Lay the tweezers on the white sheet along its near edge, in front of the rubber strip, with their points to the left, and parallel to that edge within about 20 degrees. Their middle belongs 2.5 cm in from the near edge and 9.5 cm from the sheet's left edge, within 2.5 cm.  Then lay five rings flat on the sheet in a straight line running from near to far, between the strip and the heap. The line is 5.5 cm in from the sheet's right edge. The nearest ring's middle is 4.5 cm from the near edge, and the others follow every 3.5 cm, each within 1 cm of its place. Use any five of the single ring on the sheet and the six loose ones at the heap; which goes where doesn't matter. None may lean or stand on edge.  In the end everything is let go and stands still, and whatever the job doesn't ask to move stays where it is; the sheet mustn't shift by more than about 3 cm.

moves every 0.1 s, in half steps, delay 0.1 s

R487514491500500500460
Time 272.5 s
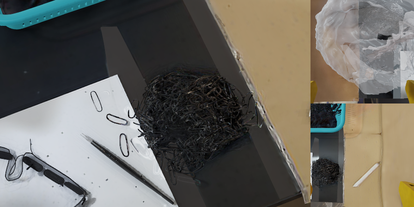C567 R544652362480588544592502538093 L384651295482587546592499538093

R476526482498498499460
R460540469497494496460
R453536465498494495472
R459528471501496494482
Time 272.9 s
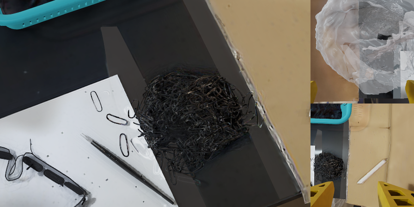C567 R539659358479590537590503543038 L384651295482587546592499538093

R461532472499496493500
R461538472498494492500
R458540468497492489500
R456540467497492489500
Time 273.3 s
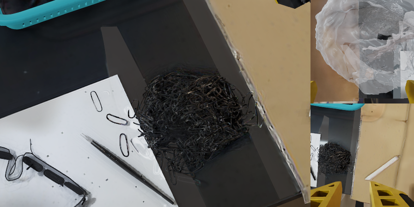C567 R531667352481593530586501551027 L384651295482587546592499538093

R455542469495492488500
R457546470494492490500
R456550472492492489500
R453556473489492487500
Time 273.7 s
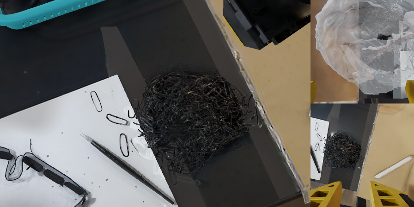C567 R522675345483596524581499559027 L384651295482587546592499538093

R453556473490492485500
R452558472490492485500
R451558469490490485500
R453556470491490488500
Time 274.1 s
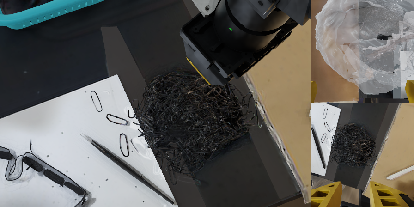C567 R515683339488598516576499565027 L384651295482587546592499538093

R454558468489490487500
R453558465490490485500
R451558464487490486500
R452560463487490486500
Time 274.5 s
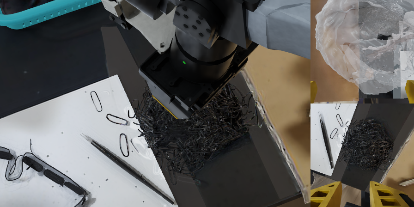C567 R506693333494599508568498573027 L384651295482587546592499538093

R452562463486490488500
R455556462488490489500
R461560467490494493500
R470558472491498495500
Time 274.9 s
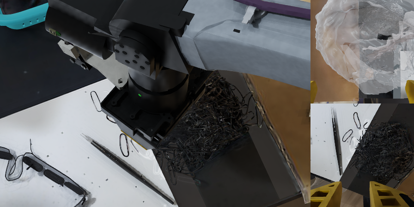C567 R498702328500600503562497579027 L384651295482587546592499538093

R481548481495502497500
R484546482495502497500
R485540485
R488538484
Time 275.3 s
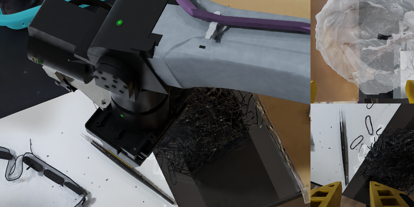C567 R494709326501600502561498580027 L384651295482587546592499538093

R493530487495504497500
R496526486495504497500
R496524486495504497500
R497526485496502495500
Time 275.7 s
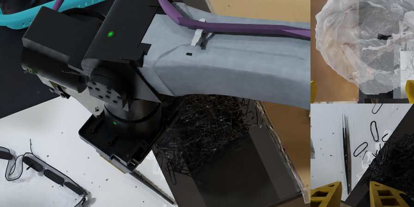C567 R492713326500600502561498579027 L384651295482587546592499538093

R499526486494502494500
R499526486494502494500
R500526487496502495500
R503522486496502495500
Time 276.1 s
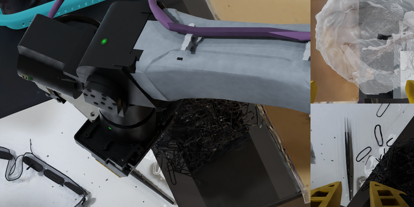C567 R491715325500600502561498579027 L384651295482587546592499538093

R505516487494502494500
R505512487494502494500
R507512488494502494500
R507510488496502495500
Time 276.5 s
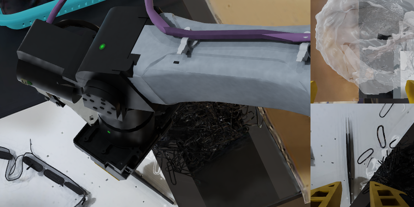C567 R491716325500600502561498579027 L384651295482587546592499538093

R507510488496502495500
R507510488494502494500
R507508488494502494500
R507508488494502494500
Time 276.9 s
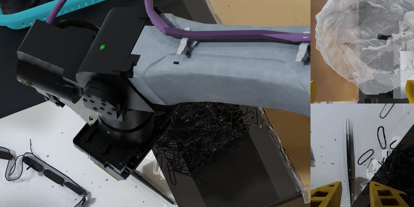C567 R490717325499600502561498579027 L384651295482587546592499538093

R507508488494502494500
R507508488494502494500
R507508488494502494500
R508506489496502495500
R507504490
R508502493
R507502495
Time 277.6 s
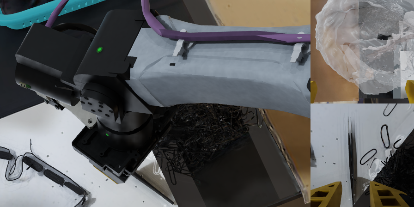C567 R490717324500600501561499579027 L384651295482587546592499538093

R507502495
R509502496
R509502496
R509502496
R509502496
R509502496
R509502496
R507502495
R506500497
R506500497
R506500497
R505500498
R505500498
R504500497
R504500497
R504500497
R504500497
R504498497
R504500497
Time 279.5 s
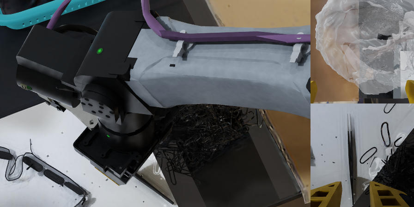C567 R491718324501600501562499579027 L384651295482587546592499538093

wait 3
R499506497
R497514496498498499500
R495520497
R492524498500496500500
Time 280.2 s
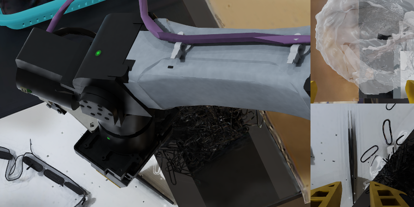C567 R491719323502600500561499579027 L384651295482587546592499538093

R488524501
R485522503503496506500
R483520507503496506500
R482518508503498506500
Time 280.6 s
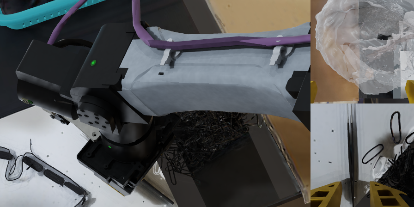C567 R492722322505600498561498580027 L384651295482587546592499538093

R482514508504498509500
R485512508504498509500
R485506508504498509500
R482502508504498509500
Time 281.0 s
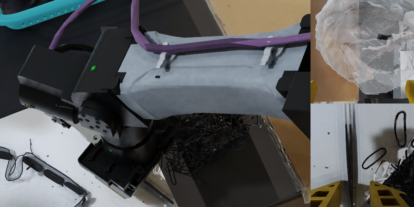C567 R493725322505600498561498580027 L384651295482587546592499538093

R482500508505498507495
R483500507503498506495
R485500508503498506492
R484500509503498506492
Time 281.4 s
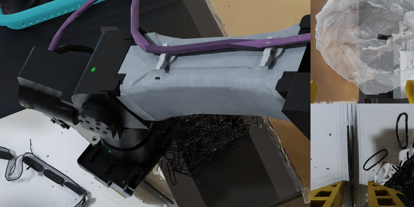C567 R492725322505600499560498580021 L384651295482587546592499538093

R484500509503498506492
R484500509503498506493
R484498509503498506495
R484498509503498506495
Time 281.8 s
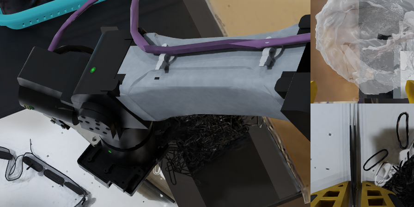C567 R492725322505600499560498580009 L384651295482587546592499538093

R485498508503498506495
R485498508503498506495
R486498509503498506495
R486498509503498506495
R486476509503498506506
R486454509503498506500
R473436495503488506500
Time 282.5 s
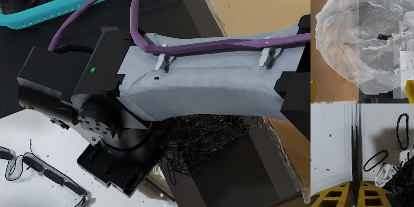C567 R492725322505600499560498580006 L384651295482587546592499538093

R460422481503476506500
R455428466502462505500
R457442461503452504500
R465460460502446501500
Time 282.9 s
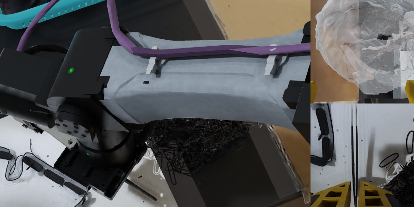C567 R485717318502600500552499586006 L384651295482587546592499538093

R465476460501442498500
R462486461501440498500
R457492461501440498500
R456490460500440500500
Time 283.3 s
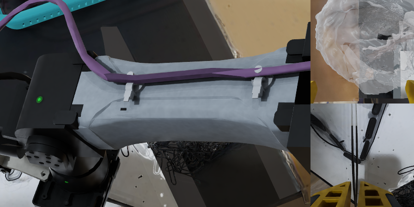C567 R479714311502600500527499596006 L384651295482587546592499538093

R453488461500440500500
R453488461500440500500
R456490460500438500500
R456490460500438500500
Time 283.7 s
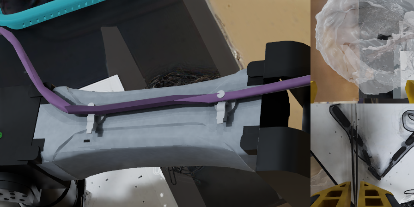C567 R472714305501600500503499600006 L384651295482587546592499538093

R457492458500438500500
R454500459500444500500
R457508461500452500500
R470508472500466500500
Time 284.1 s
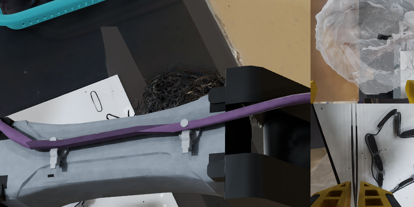C567 R464715296501600501473500596006 L384651295482587546592499538093

R480516482500478500500
R484516491502486501500
R483518493501490503500
R481518494500492504500
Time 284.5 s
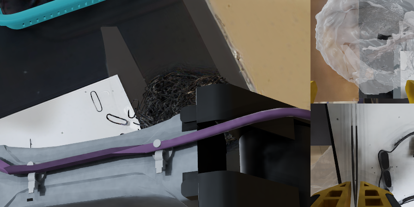C567 R462718293504600501464501593006 L384651295482587546592499538093

R478516495501494507500
R477516497501494507500
R480514496501494507500
R481516497502496505500
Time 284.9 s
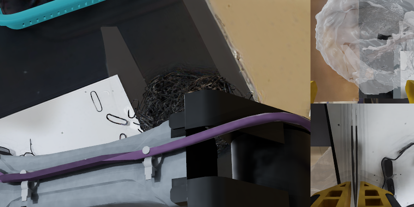C567 R461720292504600501463501593006 L384651295482587546592499538093

R481516497500496504500
R485514499500496504500
R485512499500496504500
R483508498501496507500
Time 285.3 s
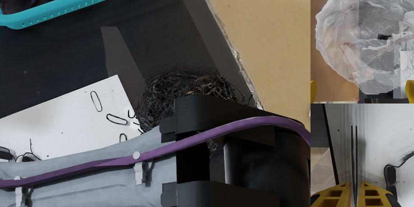C567 R461723292504600501463501593006 L384651295482587546592499538093

R485508499502496505500
R488508498500496504500
R488506501
R490506501
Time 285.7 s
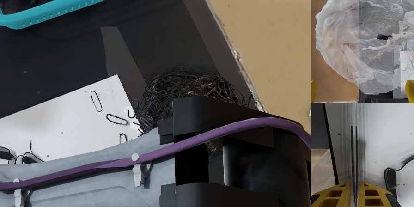C567 R460723291503600501462500593006 L384651295482587546592499538093

R488504501
R488504501
R488504501
R490504501
R488504501
R490504501
R493504501
R493502501
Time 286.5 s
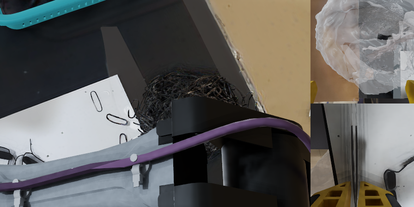C567 R460723291503600501462500593006 L384651295482587546592499538093

R493502501
R493502501
R493502501
R493502501
R493502501
R495502502
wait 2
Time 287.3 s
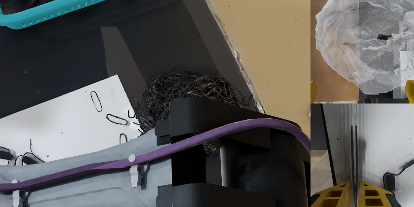C567 R459724291502600501461500592006 L384651295482587546592499538093

hold
R499498502502500501516
R499498502502500501516
R499498502502500501510
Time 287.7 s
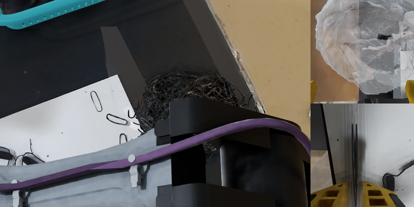C567 R459724291502600501461500592016 L384651295482587546592499538093

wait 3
R499476502
R499454502
R514440521500506500500
R530430541500510500500
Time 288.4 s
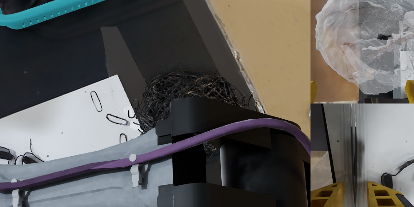C567 R458722291501600501461500592021 L384651295482587546592499538093

R553438563501522498500
R561438581500532500500
R557448572500532500500
R557462567500536500500
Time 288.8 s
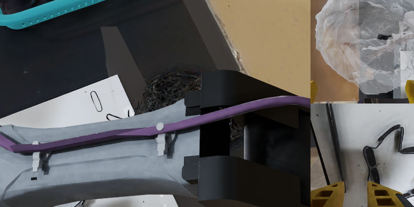C567 R463718300501600501469500595021 L384651295482587546592499538093

R560470566500540500500
R553472558502538501500
R546468566502540505500
R543468568502542508500
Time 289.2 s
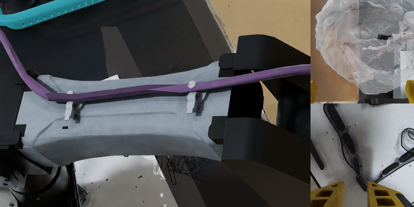C567 R471717310505600500484501599021 L384651295482587546592499538093

R539470562502538508500
R539470567502542508500
R540470569504542509500
R536472560504538509500
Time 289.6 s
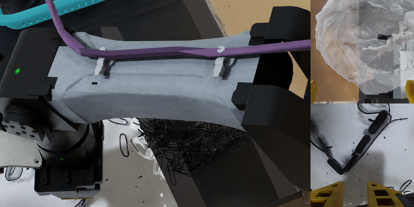C567 R478717319505600499502501600021 L384651295482587546592499538093

R540472565504540509500
R541474568505542507500
R537474561503538506500
R536484560505532507500
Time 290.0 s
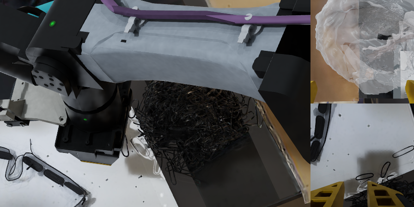C567 R484716330505600499519501598021 L384651295482587546592499538093

R533490552505524507500
R526490539505518507500
R509496525505512507500
R493502512505506507500
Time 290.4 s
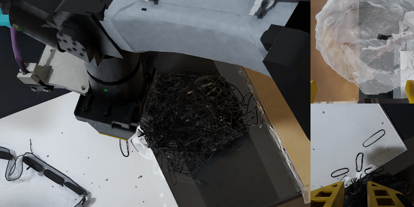C567 R489718337505600498530501595021 L384651295482587546592499538093

R490504506505504507500
R491510504504506505500
R495512502503506504500
R493516501502506501500
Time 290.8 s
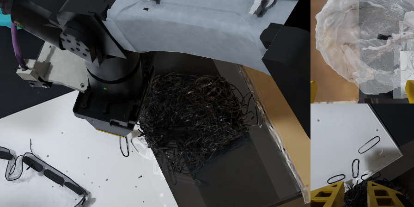C567 R488720338502600499530500595021 L384651295482587546592499538093

R496514498
R496516498
R496516495500506500500
R497514496500506500500
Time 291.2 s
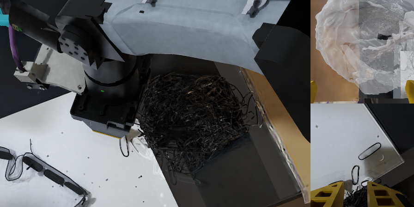C567 R487721338501600500530500595021 L384651295482587546592499538093

R500514496500506500500
R500512496500506500500
R500508496501506498500
R500506496499506497500
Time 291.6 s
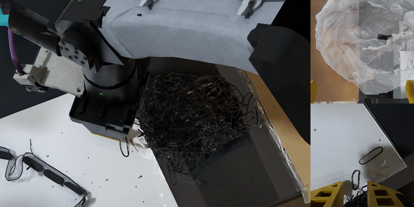C567 R486723338501600500530499595021 L384651295482587546592499538093

R502506496499506497500
R503502499500508500500
R503500499500508500500
R503500499500508500500
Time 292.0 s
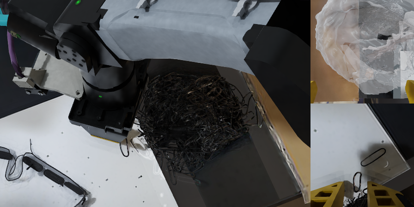C567 R486724338501600500530500595021 L384651295482587546592499538093

R503500499500506500500
R503500499500506500500
R503504499500506500500
R503510499500506500500
R503512499500506500500
R504514497499506497500
R504510497499506497500
R505508498499506497500
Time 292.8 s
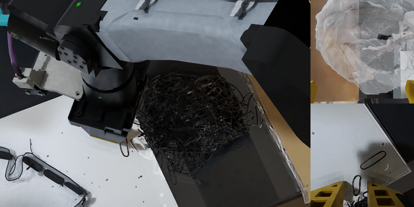C567 R486725338501600500530500595021 L384651295482587546592499538093

R503504499500506500495
R503502499500506500495
R504502497500506500492
R505502498501506498493
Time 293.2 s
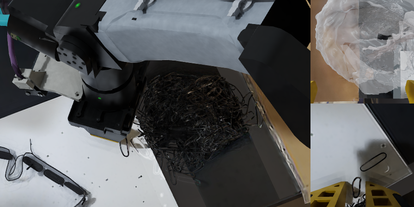C567 R486725338501600500530499595017 L384651295482587546592499538093

R505502498501506498494
R505502498501506498495
R506502497498506499495
R506502497498506499495
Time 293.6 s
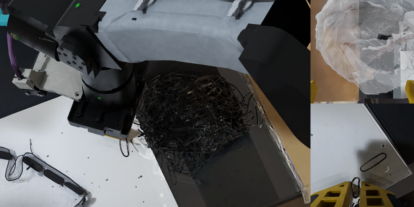C567 R486725338501600500530499595008 L384651295482587546592499538093

R506502497498506499495
R505502498501506498506
R506480497499506497500
R506458497
R501436494498508499500
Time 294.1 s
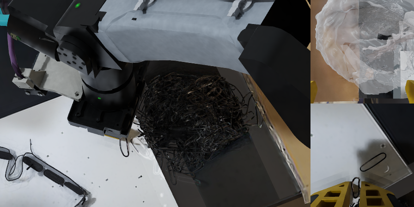C567 R486725338501600500531499595008 L384651295482587546592499538093

R495416493500510500500
R484430487502512501500
R482452479500514500500
R485478478500512500500
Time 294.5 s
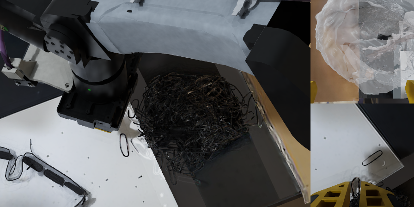C567 R483720337501600500533500594008 L384651295482587546592499538093

R490496485500510500500
R490506493500508500500
R495506497500506500500
R492512498
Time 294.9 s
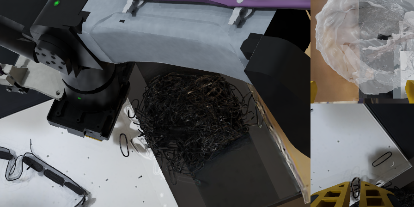C567 R482719335501600500535499594008 L384651295482587546592499538093

R492514498
R490518497
R492518498
R493518496
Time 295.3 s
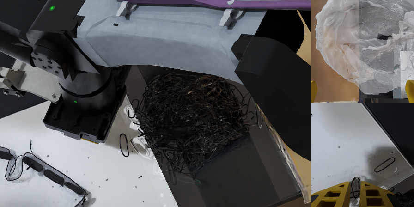C567 R480721335501600500535499594008 L384651295482587546592499538093

R493520496
R496516495
R499510497
R501504498
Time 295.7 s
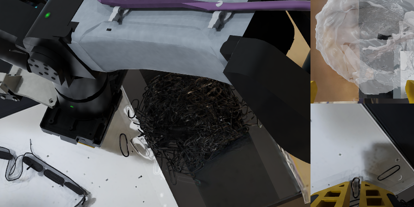C567 R479723335501600500535499594008 L384651295482587546592499538093

hold
R501504498
R501504498
R501504498
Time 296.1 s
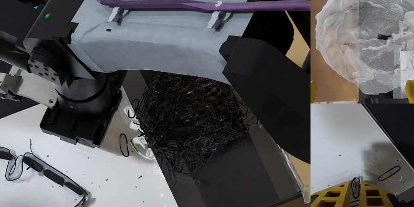C567 R479723335501600500536499593008 L384651295482587546592499538093

R502504496
R502504496
R503502499
hold
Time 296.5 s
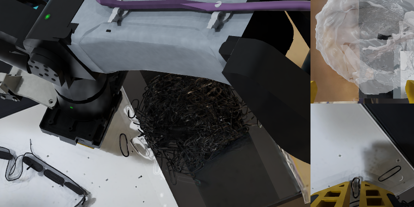C567 R479724335501600500536499593008 L384651295482587546592499538093

hold
R501502498499502497514
R501502498499502497514
R501500498501502498509
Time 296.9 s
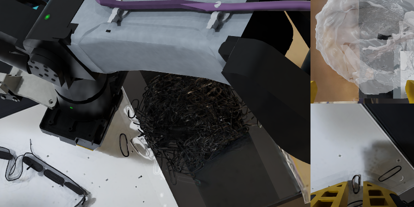C567 R479724335501600500537499593016 L384651295482587546592499538093

hold
R500496500
R500496500
R500474500
